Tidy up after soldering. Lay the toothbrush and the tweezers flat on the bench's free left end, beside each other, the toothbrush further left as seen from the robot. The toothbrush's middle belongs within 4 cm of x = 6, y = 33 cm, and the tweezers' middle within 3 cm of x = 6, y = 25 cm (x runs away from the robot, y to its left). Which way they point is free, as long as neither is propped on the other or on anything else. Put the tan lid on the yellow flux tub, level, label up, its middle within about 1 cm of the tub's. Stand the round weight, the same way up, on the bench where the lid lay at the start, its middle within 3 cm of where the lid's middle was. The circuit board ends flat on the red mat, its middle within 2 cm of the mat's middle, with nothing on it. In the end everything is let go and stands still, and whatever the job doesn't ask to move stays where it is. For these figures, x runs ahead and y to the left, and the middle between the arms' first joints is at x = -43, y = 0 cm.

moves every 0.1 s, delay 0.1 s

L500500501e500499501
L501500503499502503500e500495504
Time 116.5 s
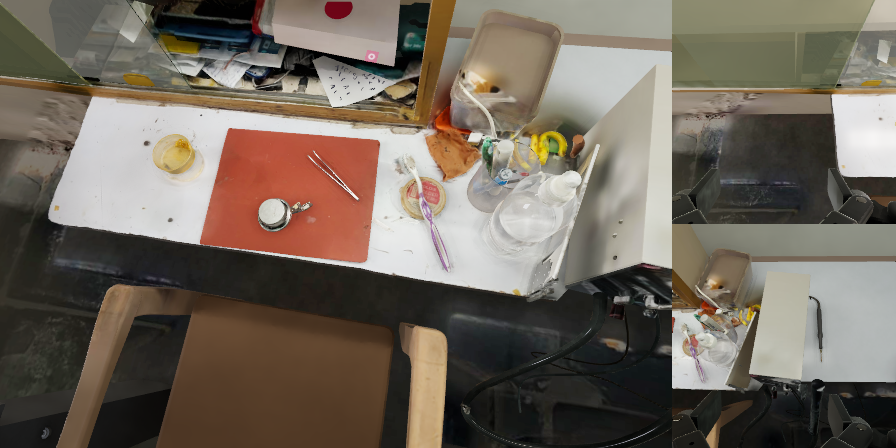C572 R577555255508588547598502481089e539507109 L313551303506587549599503484089e313503151

L502499506498504506500e500490510
L504499510497506510500e501483516
L506499514496509512500e501480521
L509499517495511514500e502477526
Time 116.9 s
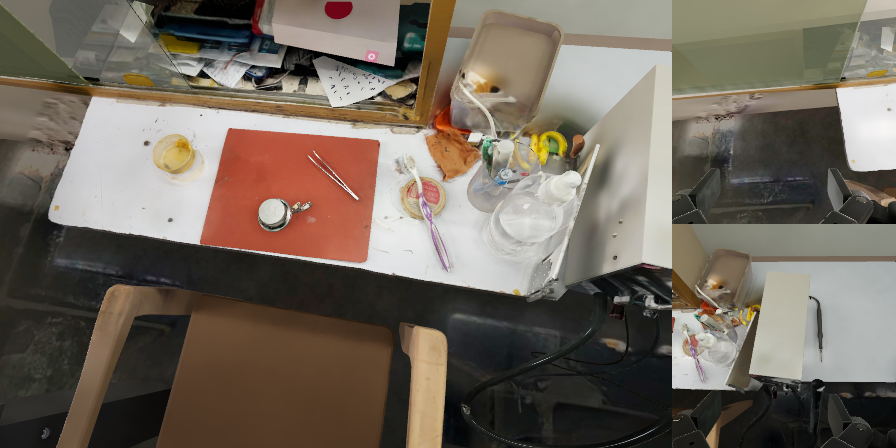C572 R577555255508588547598502481089e539507109 L315551306500588547596512476089e313499155

L513499521495513516500e502474531
L519500524494515518500e503473536
L525503527494518519500e505473541
L532505530493520520500e507473547
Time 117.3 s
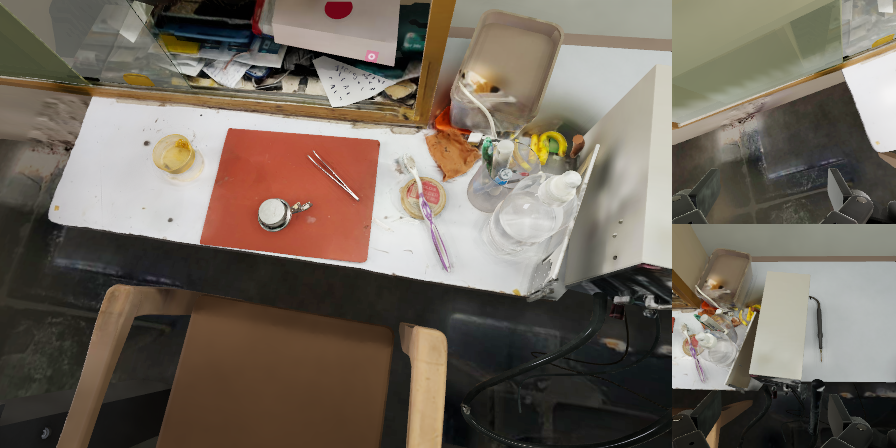C572 R577555255508588547598502481089e539507109 L321551314488590541583532455089e314490168

L540507533493523521500e509475552
L549511534492525521500e510478557
L558516534492527520500e512482561
L567521532492529519500e514487563
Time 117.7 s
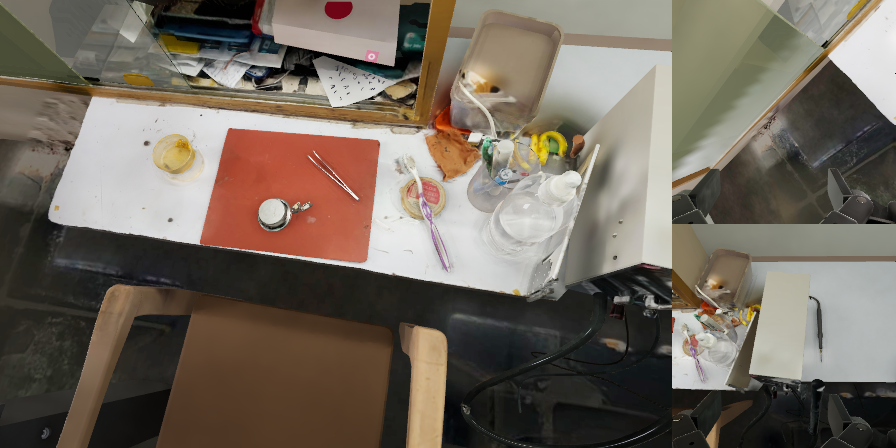C572 R577555255508588547598502481089e539507109 L339555327475589539549546426089e318480189

L577526528492531518500e516492564
L584530523492532516500e519498565
L591534517493533514500e520504566
L597537509493534512500e522511565
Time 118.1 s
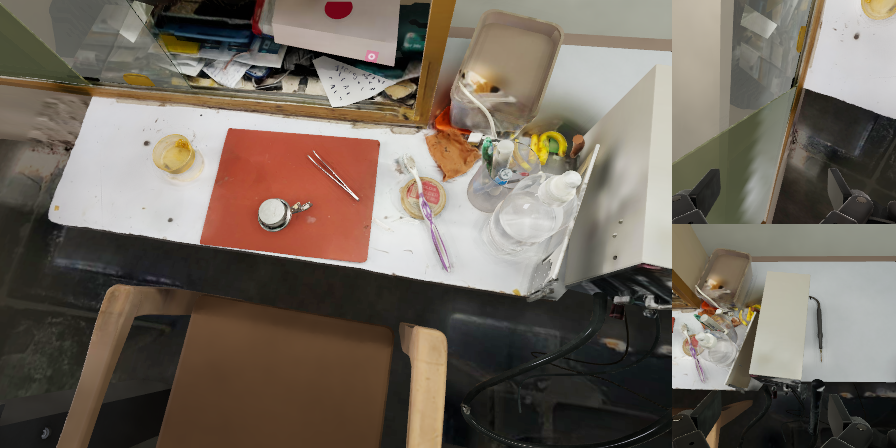C572 R577555255508588547598502481089e539507109 L378569338473587542490541409089e326479219

L601540500493534510500e525517564
L603539493493534508500e526523562
L602538486494533505500e524529559
L601538477494531502500e526534555
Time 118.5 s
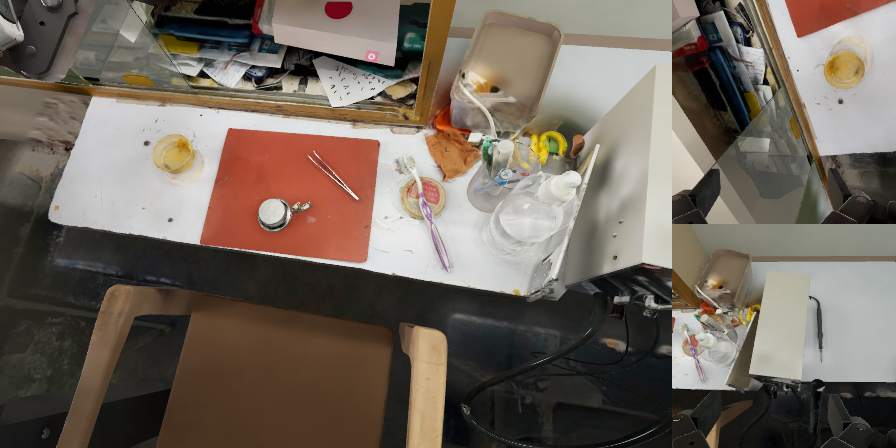C572 R577555255508588547598502481089e539507109 L416584336484588544446530421089e335485241

L598535471494529500500e527539550
L591529470494527498500e526542545
L584526469495524497500e526546540
L577524469495522495500e525548534
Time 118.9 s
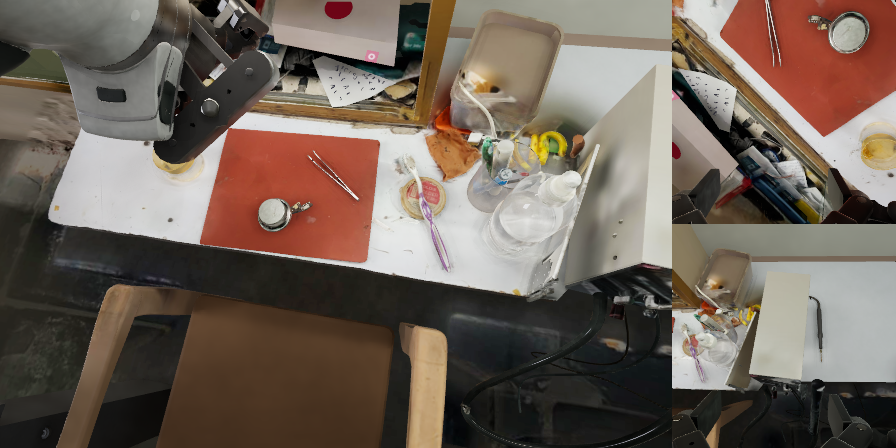C572 R577555255508588547598502481089e539507109 L460600321506592538416525452089e346504262

L569520472495519495500e524549529
L561518477495516494500e522549524
L554518481495513494500e521550519
L546519484495511494500e519548514
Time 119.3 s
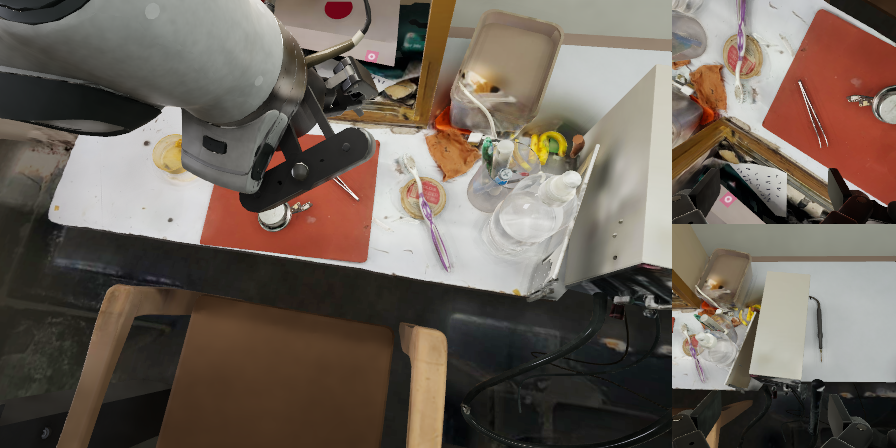C572 R577555255508588547598502481089e539507109 L484607311521593529409529470089e354521271

L538520490496509495500e517546510
L530520494496507496500e514543507
L525521496496506497500e513539504
L519520499497504497500e511535502
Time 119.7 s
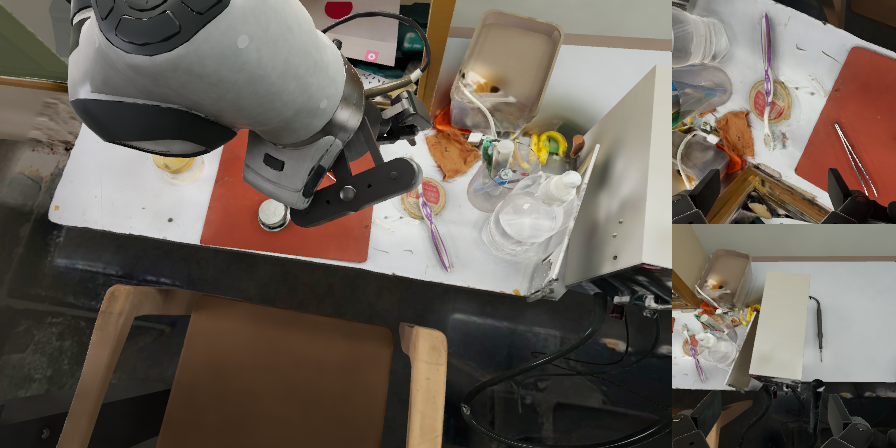C572 R577555255508588547598502481089e539507109 L499616306531593520408534480089e361538275

L515520501497503498500e509530500
L511518500498502498500e507526500
L508515501498502499500e506521499
L505511501e503514499
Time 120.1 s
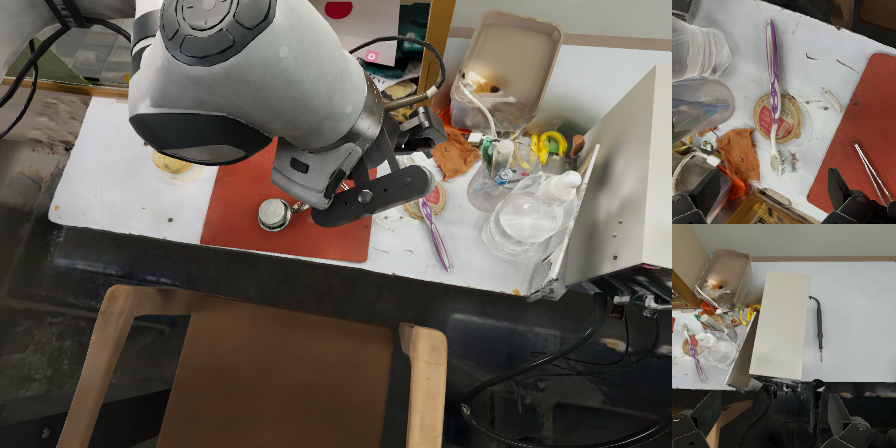C572 R577555255508588547598502481089e539507109 L504624306534593515409537482089e364550276

L502506502e502508499
L501501501e501503499
hold
hold
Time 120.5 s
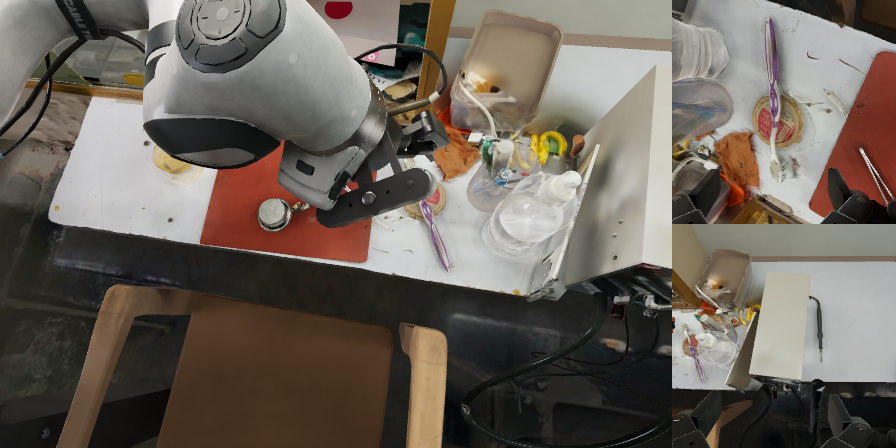C572 R577555255508588547598502481089e539507109 L505626307535593514409537483089e365553275

hold
hold
L504511503501499501460
L509521506502498502460
L513528508504497503460
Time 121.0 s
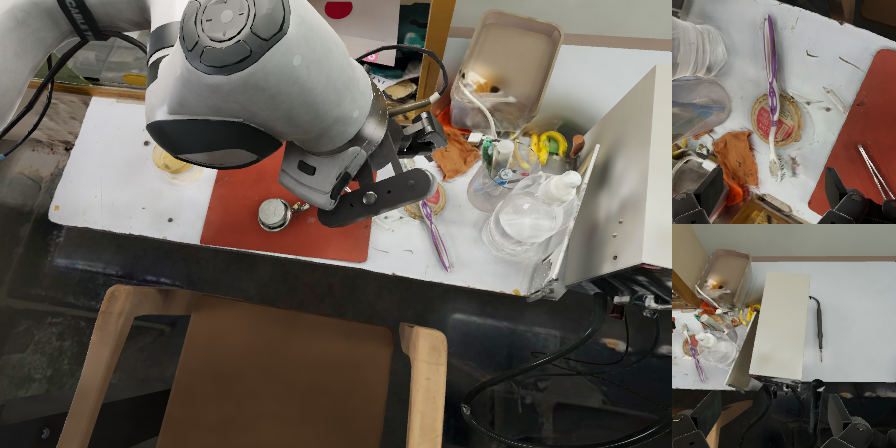C572 R577555255508588547598502481089e539507109 L505629308534593515408536482080e366555274

L514527508504497503460
L510521508503498502460
L506520507501499501465
L504514504501500500475
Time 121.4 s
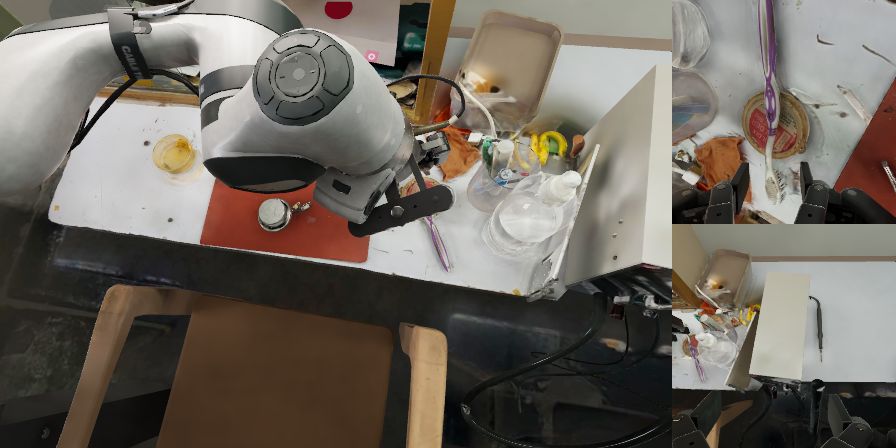C572 R577555255508588547598502481089e539507109 L509639310529594520408533480042e375561266

L503507503501500499485e505499494
L502502501500500499495e504495496
L501501501
L500501501500500500478
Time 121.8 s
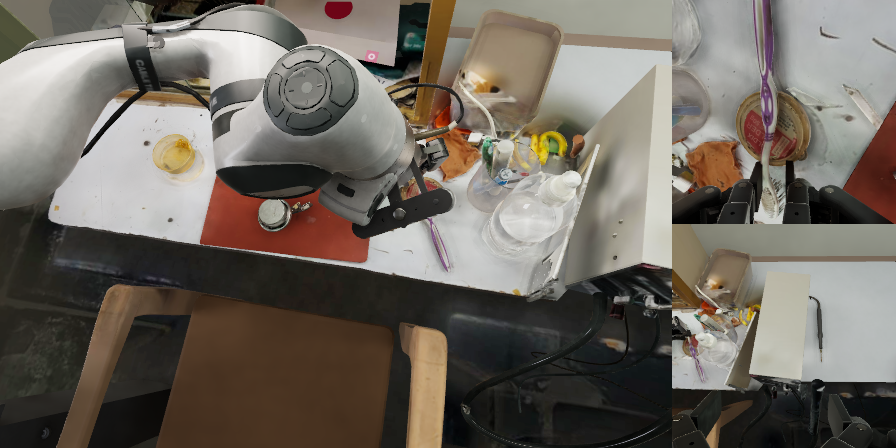C572 R577555255508588547598502481089e539507109 L510643311530593520408534480022e377562264

L501501500500500500478
L501499500500500500482
L501500500500500500491
L500500500500500500494
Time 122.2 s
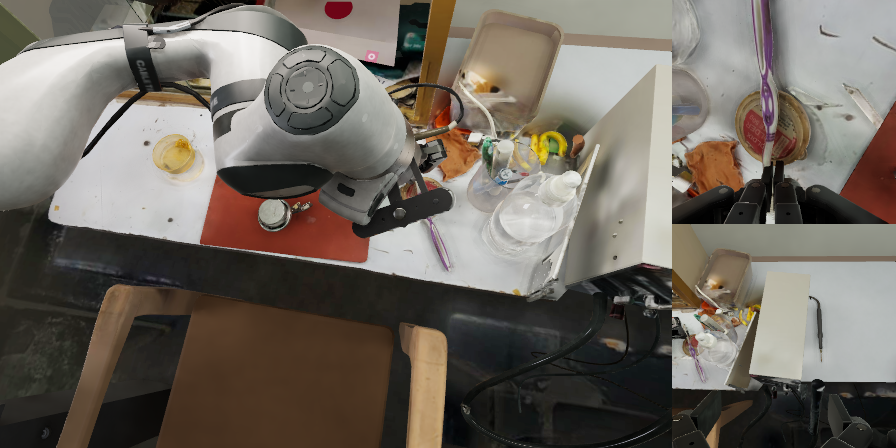C572 R577555255508588547598502481089e539507109 L510643311530593520408534480006e377563263

L501500501500500500494
L500500500500500500494
hold
hold
hold
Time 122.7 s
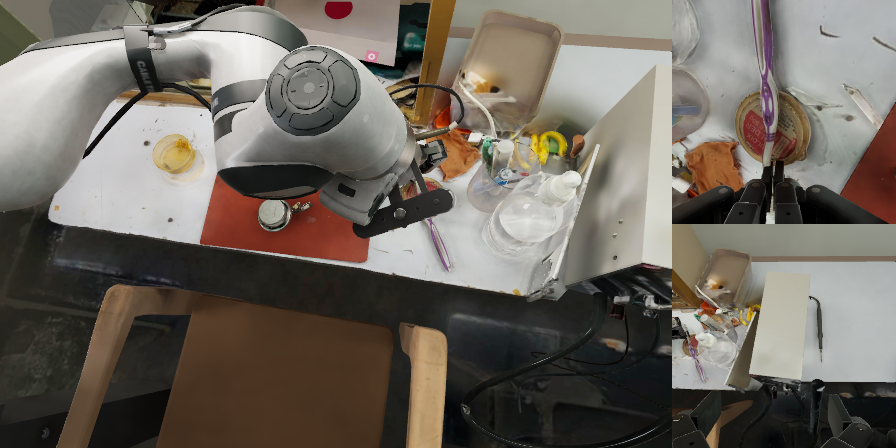C572 R577555255508588547598502481089e539507109 L510643311530593520408533480006e377562264

hold
L499492500
L497484499
L490473498
L483469497
L479472498
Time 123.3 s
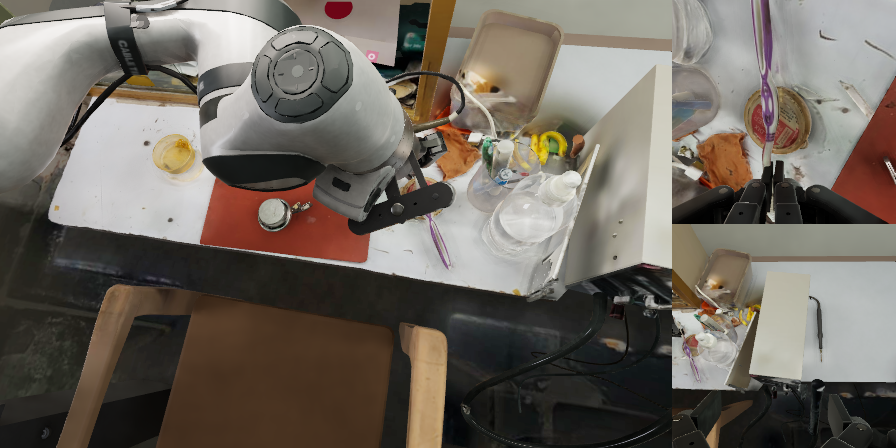C572 R577555255508588547598502481089e539507109 L508636310530593521408534480006e374557267

L479477499
L489489497
L497496497
L502500498
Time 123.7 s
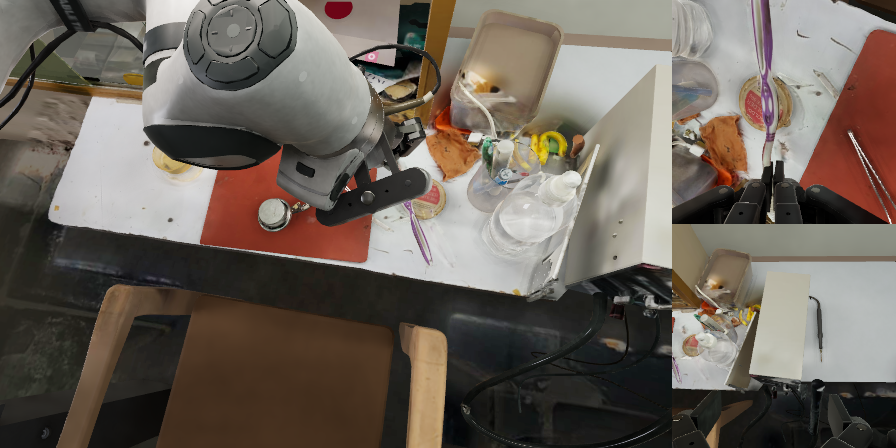C572 R577555255508588547598502481089e539507109 L502628310529593520408533480006e366548274

L502500500
L502499502
hold
hold
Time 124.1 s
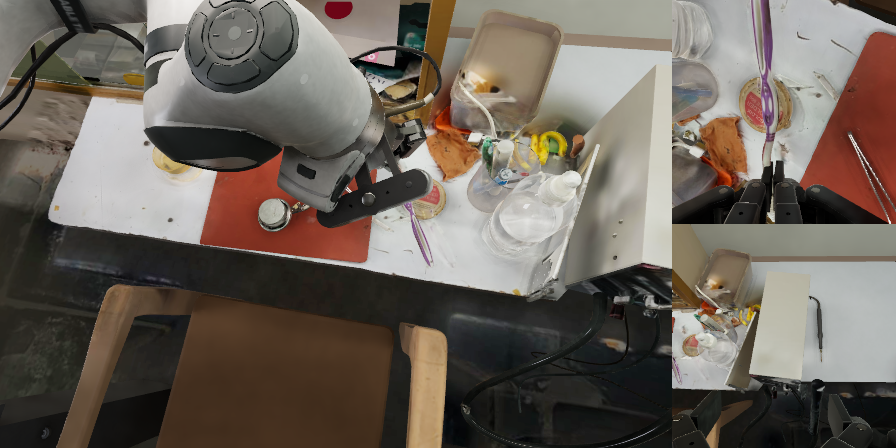C572 R577555255508588547598502481089e539507109 L502628310529593520408533480006e366548274

hold
hold
hold
hold
hold
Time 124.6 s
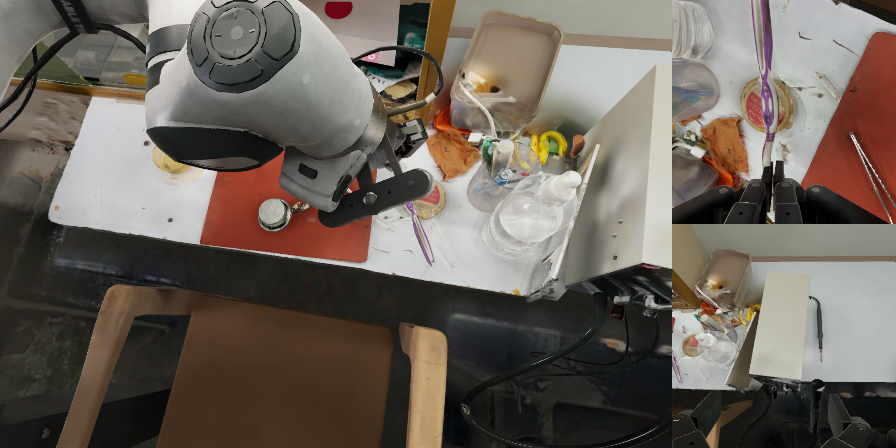C572 R577555255508588547598502481089e539507109 L502628310530593520408533480006e366548274

hold
L499499499e498499501
L497498499499498500494e497496502
L495495499499495499494e495493503
L491493500498493499494e492488504
L488491500498491499494e490484505
L485491500497489499494e488481505
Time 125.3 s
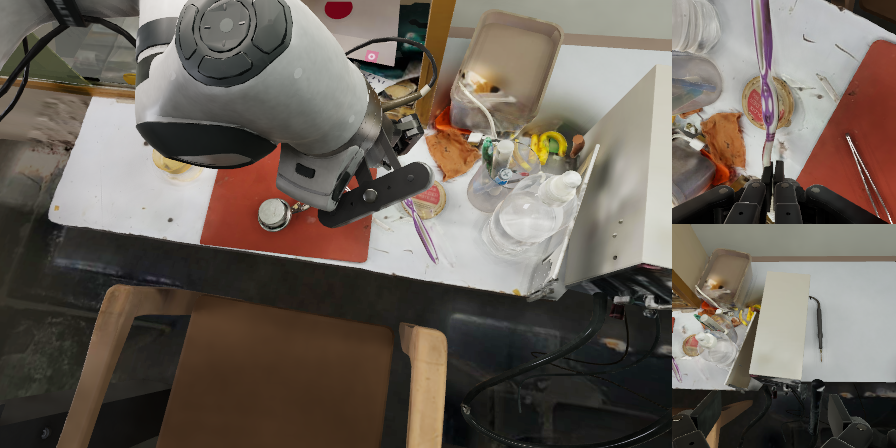C572 R577555255508588547598502481089e539507109 L500626310529594520410534472006e365546274

L482491499497487499494e486479505
L478491499496485499494e484476505
L473492500496483499494e482474505
L469495501495481500494e481472504
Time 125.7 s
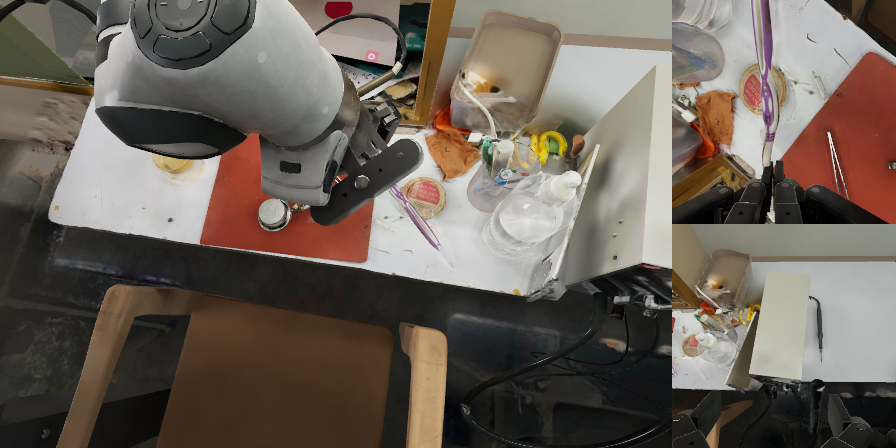C572 R577555255508588547598502481089e539507109 L493622310526594521418533452005e360538276

L464497501495479500494e480471502
L460499502495477500494e479470500
L455501502496476501494e477469499
L450504503496474502494e477469497
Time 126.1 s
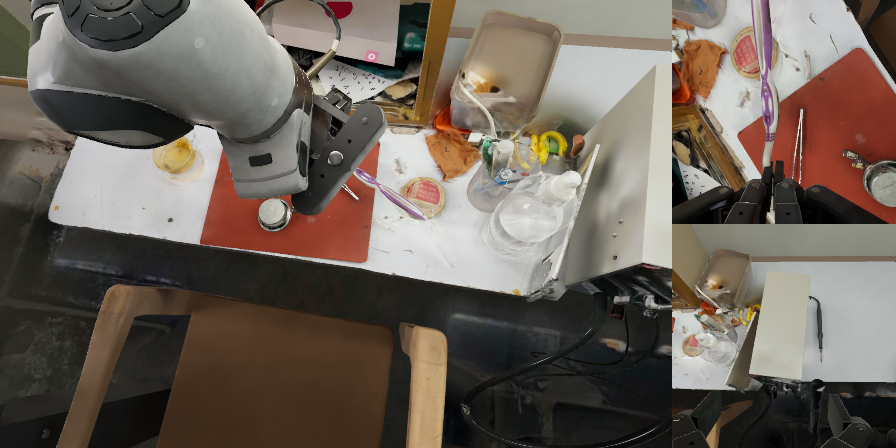C572 R577555255508588547598502481089e539507109 L479621311519596521438528427005e352527277

L447506503496472502494e478469494
L442507504497471503494e477468492
L438508504498470503494e477469490
L435509504498469503494e478470488
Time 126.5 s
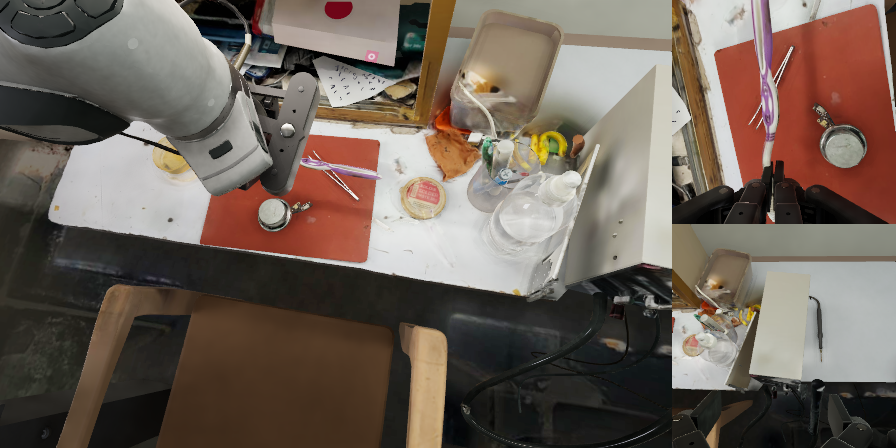C572 R577555255508588547598502481089e539507109 L457624313507598521473522406005e343516274

L433510502498468503494e479471486
L431510502499467503494e480472484
L431510500501467504494e481474483
L431510499501467504494e483475481
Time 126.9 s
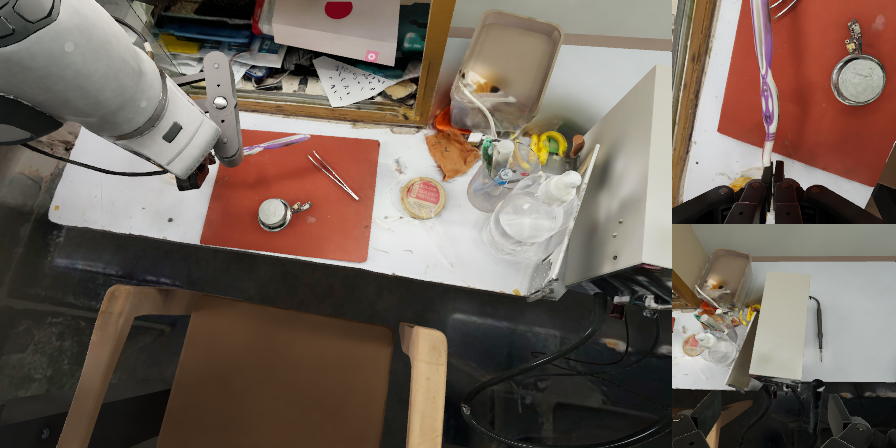C572 R577555255508588547598502481089e539507109 L429627314492598518519520404005e335505269

L432509497502468504494e485477481
L433507496502469503494e485478480
L436506494503470503494e487480480
L441505493503472504494e489482480
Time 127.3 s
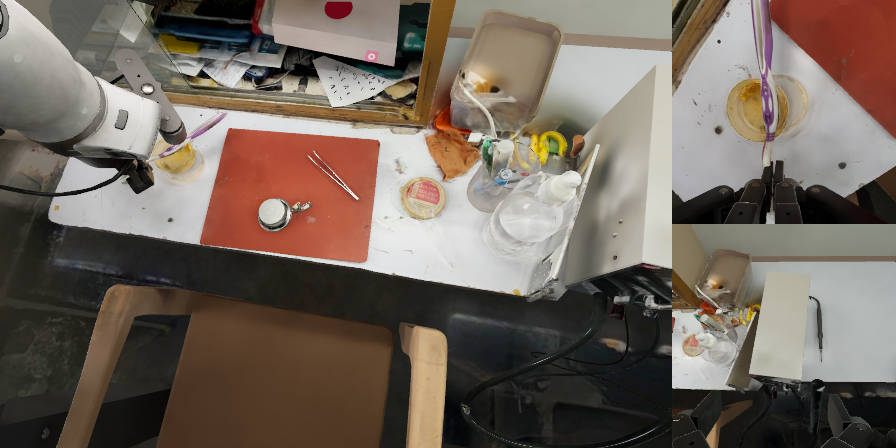C572 R577555255508588547598502481089e539507109 L402631313478597514559524423005e329497262

L446505492503474504494e492485482
L452504491503476503494e493487483
L456502491503479503494e493488484
L463501492503483502494e494490486
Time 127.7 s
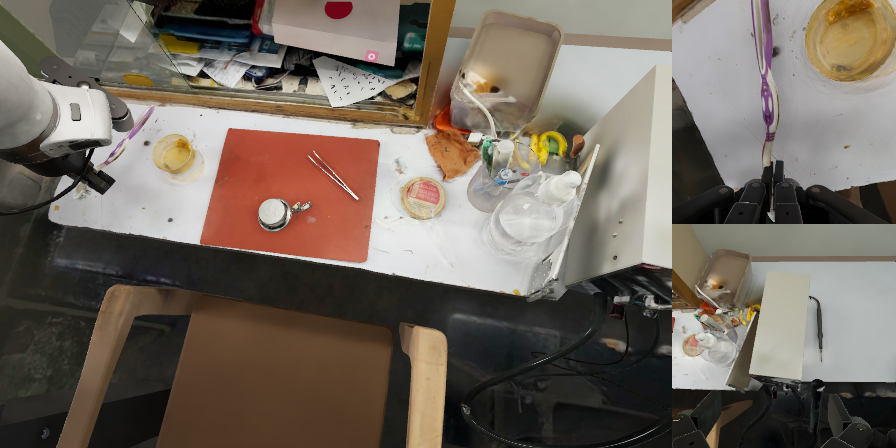C572 R577555255508588547598502481089e539507109 L378633309468595507583531453005e325491255

L472502493502486502494e497493489
L479501495502489501494e498495492
L487501497501494501494e499497495
L494500498e500498497
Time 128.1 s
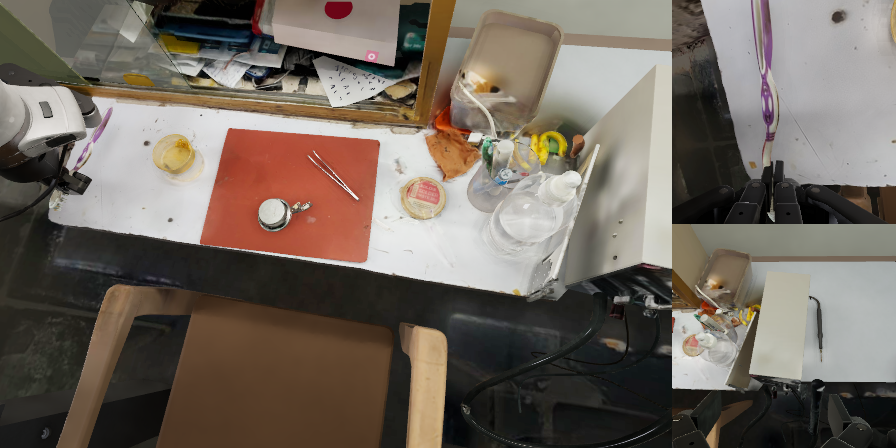C572 R577555255508588547598502481089e539507109 L371633307466594504588534466005e324489252

L497500499
L497500500
L497500500
L498500499
hold
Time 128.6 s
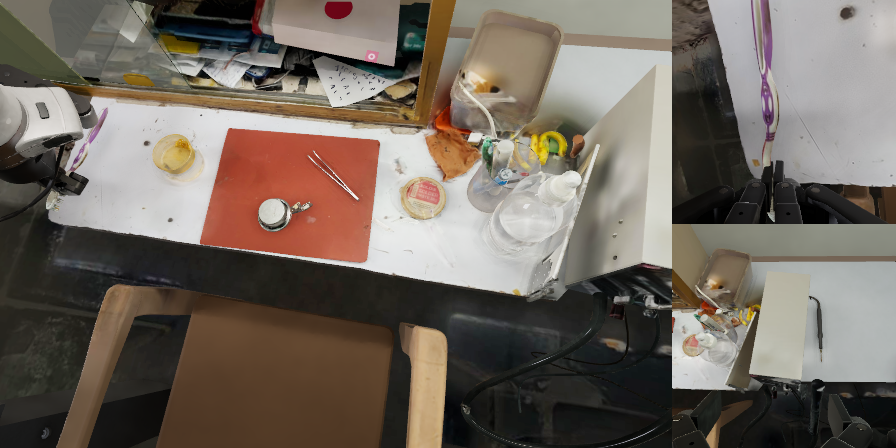C572 R577555255508588547598502481089e539507109 L370633307465594504588534467005e324488252

hold
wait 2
L498507504
L497514508
L496521511
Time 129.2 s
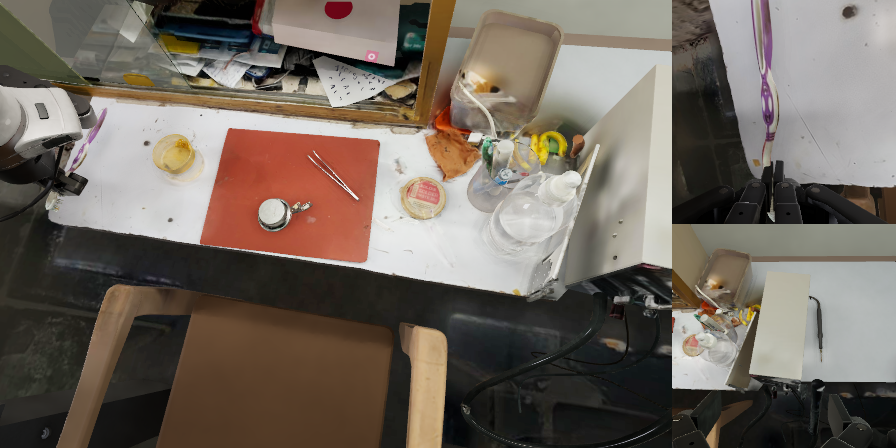C572 R577555255508588547598502481089e539507109 L369634307465594504588534467005e324489253

L497522511
L498517507
L499514504
L499511502
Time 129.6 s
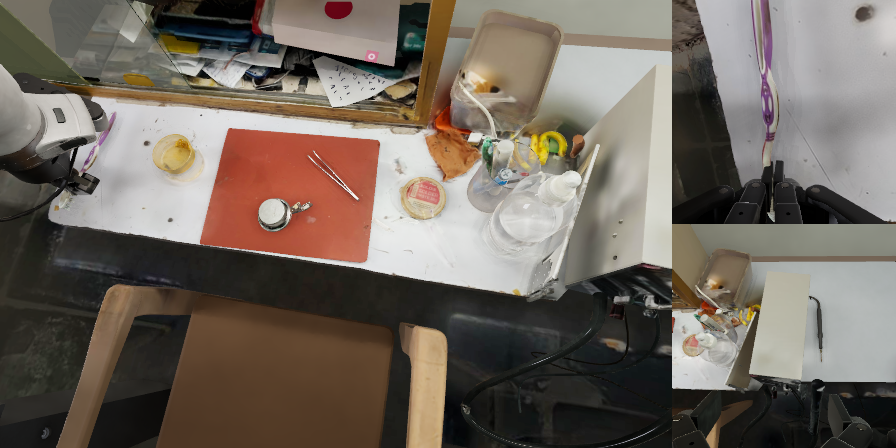C572 R577555255508588547598502481089e539507109 L367642310466594504588534467005e323493260

L499508502
L500506502
L500505502
L501504502500500500514
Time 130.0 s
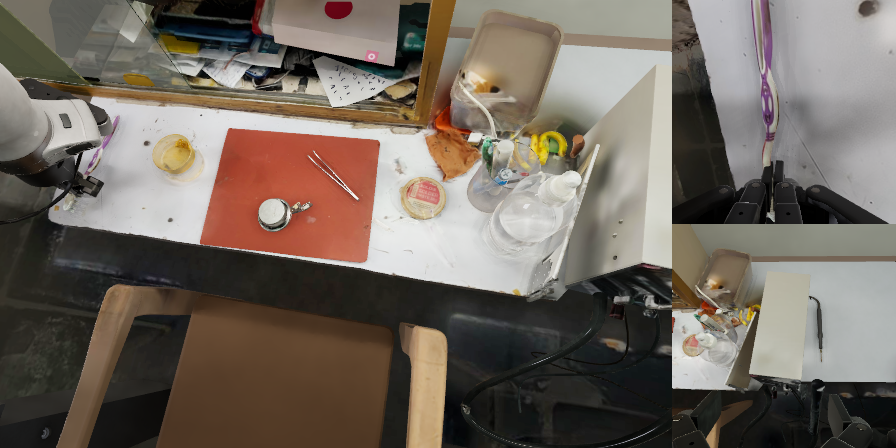C572 R577555255508588547598502481089e539507109 L367644310465594504588534467005e323495261

L500502501500500500514
L500501501500500500513
hold
hold
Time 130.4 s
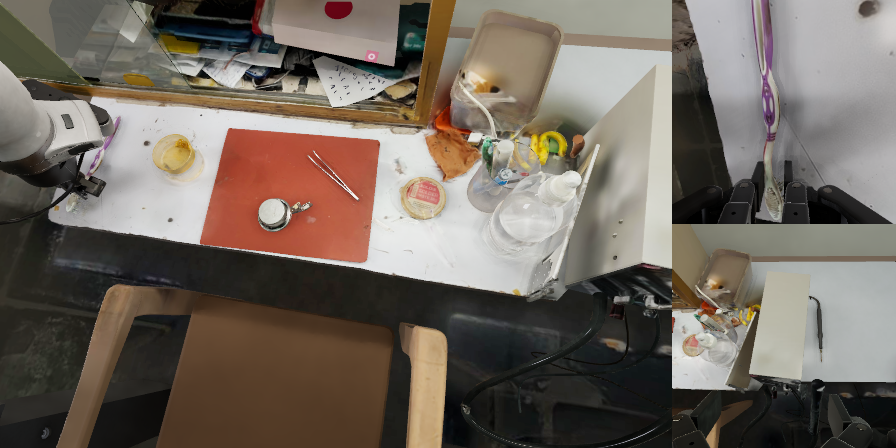C572 R577555255508588547598502481089e539507109 L367645311466594504588534467020e323495262

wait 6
L502492501
L504484500
L510472499500500500506
L515467498500500501506
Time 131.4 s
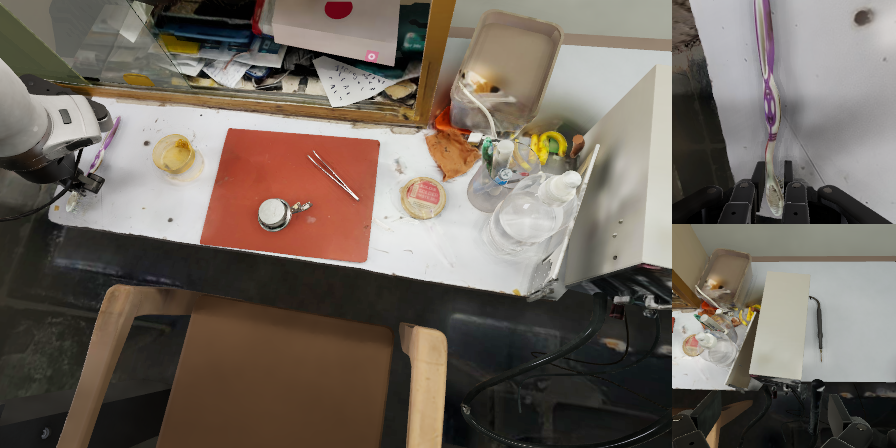C572 R577555255508588547598502481089e539507109 L368641311466594504588534467020e323494260

L519470497500500501510
L519476498499500500506
L511489498
L502496499
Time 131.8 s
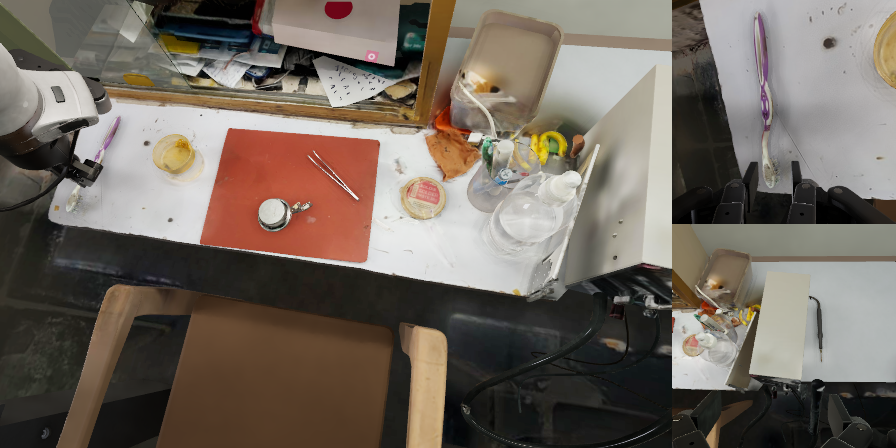C572 R577555255508588547598502481089e539507109 L376630311466594505588534467032e325490255

L498501498
hold
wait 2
L504500500500499499500e501500500
L513498504501497498500e504503504
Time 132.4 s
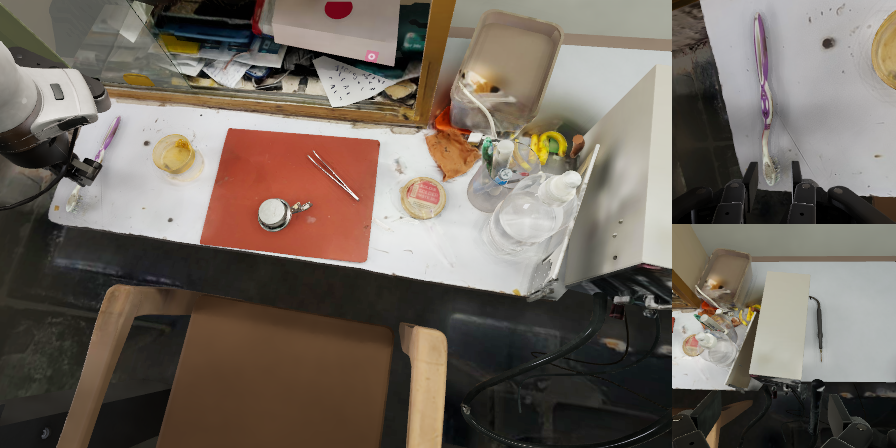C572 R577555255508588547598502481089e539507109 L376630311466594504588534468032e326491255

L526497510502493497500e508507509
L540496515503489496500e513512514
L549496517503486495500e518516517
L557496518503484494500e522518517
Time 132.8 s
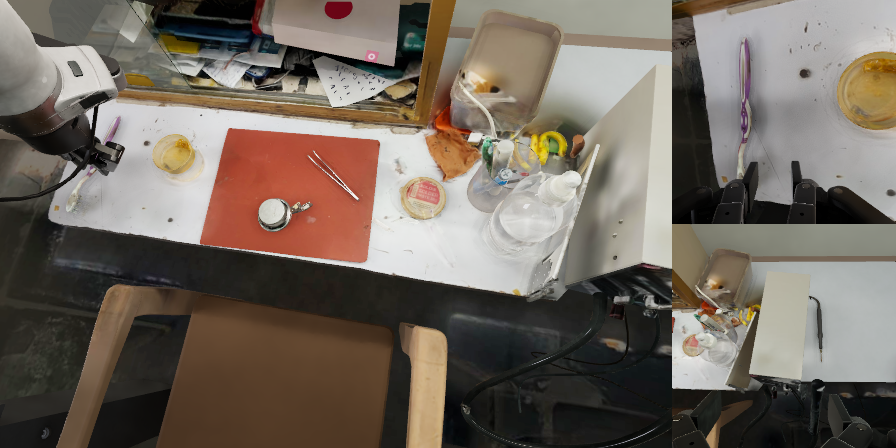C572 R577555255508588547598502481089e539507109 L391629316472596504594528483032e330495259

L562496517503482493500e527521517
L568498516503481493500e532525516
L570500513503480494500e537529513
L572503509502479495500e542532510
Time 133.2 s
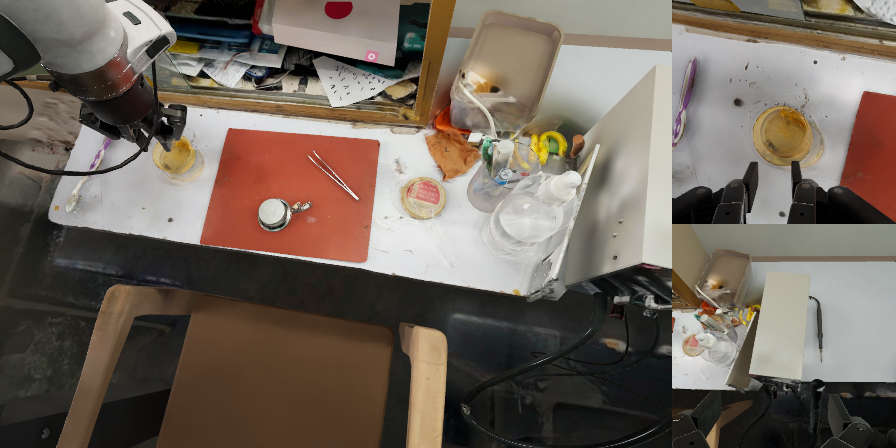C572 R577555255508588547598502481089e539507109 L414628322481598502598519508032e340502265

L573504505502478496500e545534505
L572505500503479496500e546535499
L569505495503480496500e546535494
L566506489503481496500e544535489
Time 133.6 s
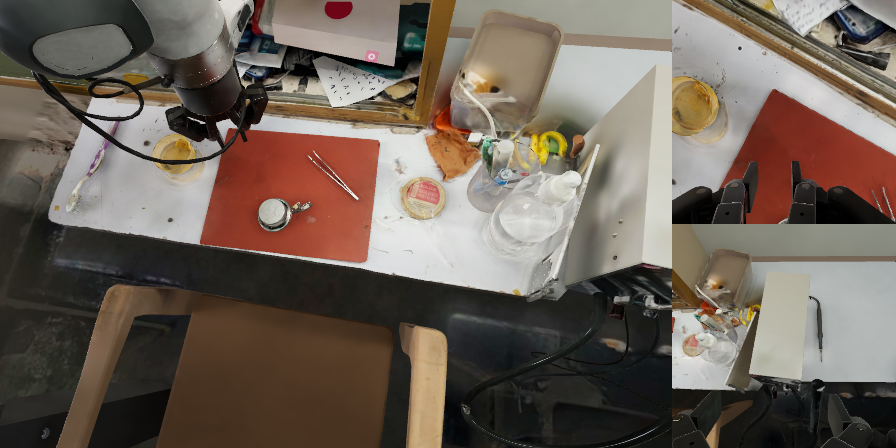C572 R577555255508588547598502481089e539507109 L448630322489599501590510542032e359518266

L562505486502483497500e541535486
L558504482503485498500e538534483
L551503480503487498500e533531481
L543502479503489498500e526525482
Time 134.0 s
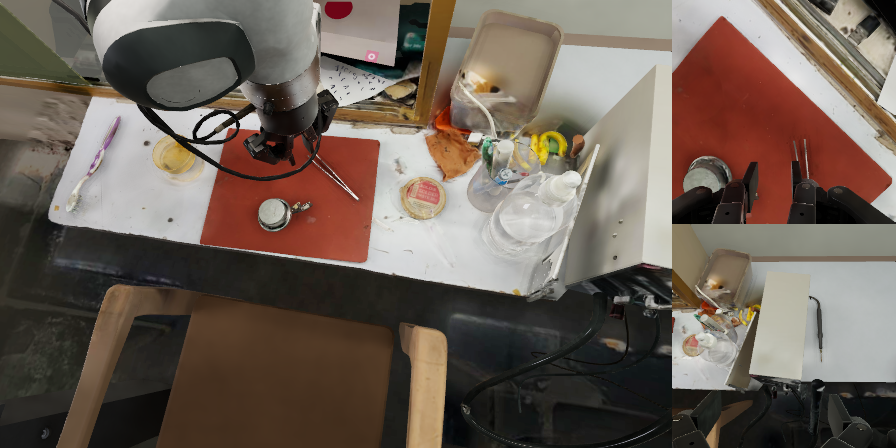C572 R577555255508588547598502481089e539507109 L469632316492600503580504560032e372529261

L534501481502492498500e520520485
L524500486501494498500e514515488
L514499492500496499500e508509492
L505499498e503503497
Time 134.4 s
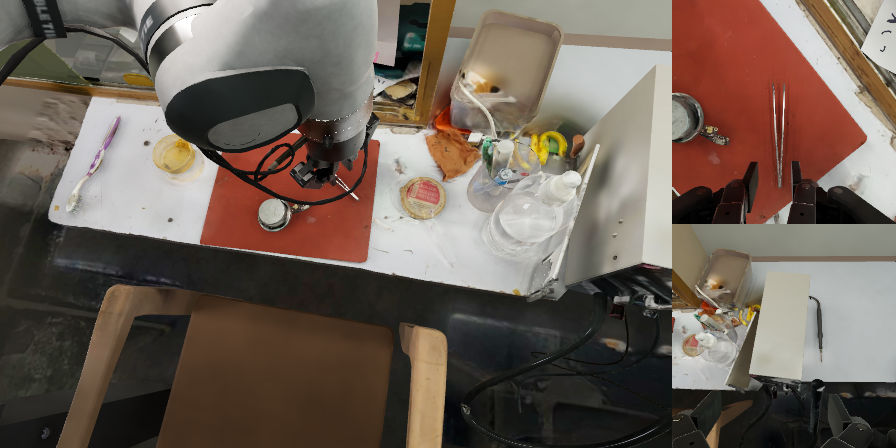C572 R577555255508588547598502481089e539507109 L483633309495600505573500568032e380537255

hold
hold
hold
hold
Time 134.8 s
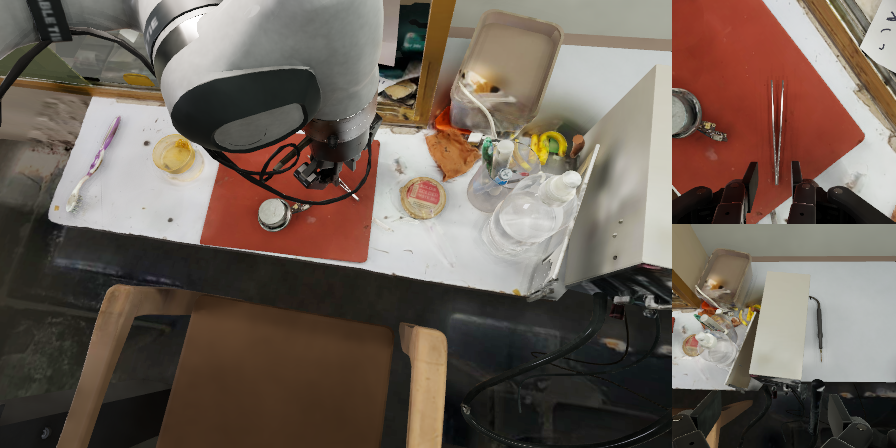C572 R577555255508588547598502481089e539507109 L483633309495600505573500569032e381538254

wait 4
L500512500500501500488
L500525501500501500488
L500531502500500499491
L501527503
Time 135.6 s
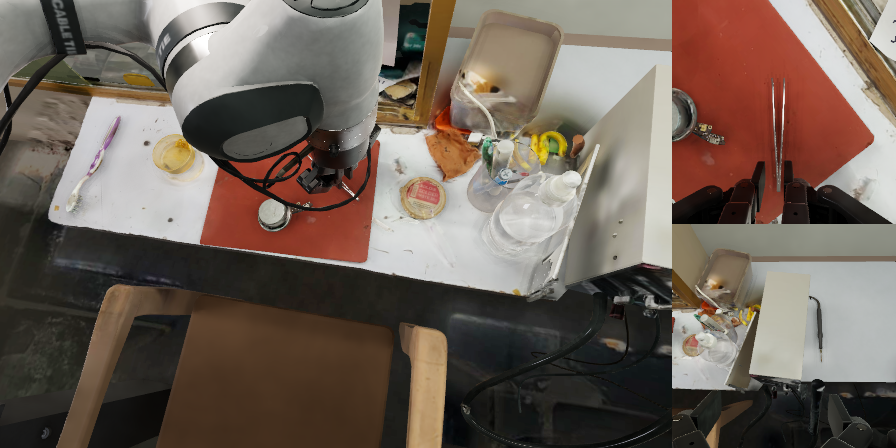C572 R577555255508588547598502481089e539507109 L483639309495600504573501568020e381540255

L500513502
L501506501
L501504501
L501504501
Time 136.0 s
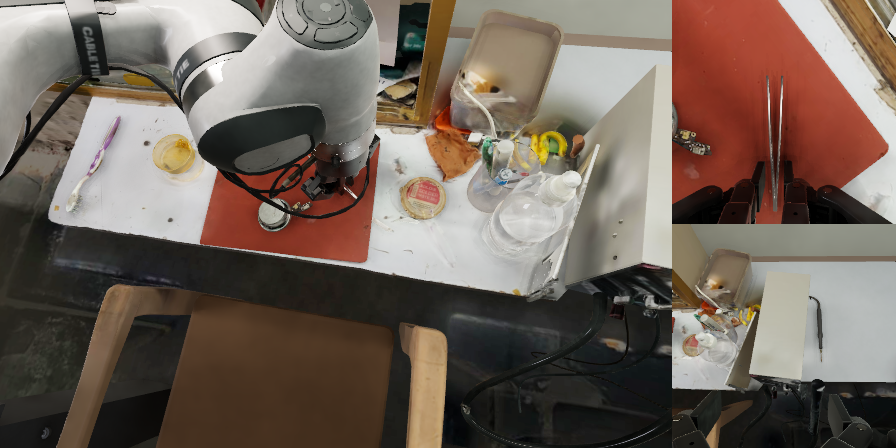C572 R577555255508588547598502481089e539507109 L483645309495600504573501568020e382544255

L500503501501500500480
L501501501501500500480
L500500501501500500484
L500500501501500500493
